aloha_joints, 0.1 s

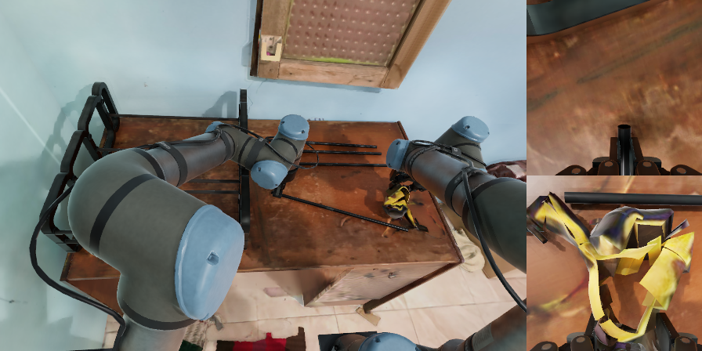R joints -106 -106 -111 -50 96 182, 486 -559 69, 4 11 -99, 31 94 12, 51. L joints -121 -126 -88 -57 89 -103, 501 -158 22, 0 1 -100, 95 -32 0, 10. Camera 4 8 856, 56 -12 -82, -7 -99 10
[-2.120, -2.198, -1.532, -0.998, 1.551, -1.803, 0.12, -1.851, -1.856, -1.943, -0.881, 1.675, 3.179, 0.58]

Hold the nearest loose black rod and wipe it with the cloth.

[-2.156, -2.143, -1.635, -0.949, 1.549, -1.838, 0.00, -1.844, -1.903, -1.876, -0.900, 1.674, 3.186, 0.13]
